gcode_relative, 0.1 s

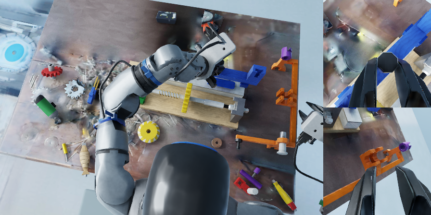R 287 -266 157, 72 46 -52, 69 -37 62, 23. L 363 -40 161, 48 -51 -72, -72 -69 0, 18. Camera -1 41 859, 31 6 -95, 19 -98 0

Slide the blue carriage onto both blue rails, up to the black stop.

T1 G91 G1 X0.0 Y0.0 Z0.0 A0.0 B0.0 C0.0 S22.5
T2 G91 G1 X0.2 Y0.1 Z-4.1 A0.0 B0.0 C0.0 S3.2
